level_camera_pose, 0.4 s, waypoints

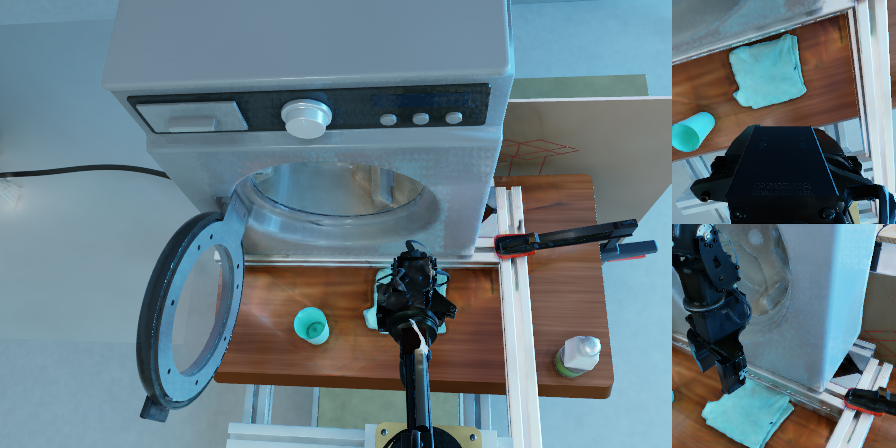R -4 788 198, 1 100 1, 95 0 -32, 42. Camera 938, -13 92 38, 99 14 0
R499697300501600501595500468042

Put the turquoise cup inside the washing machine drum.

R471702298500600501594499533032
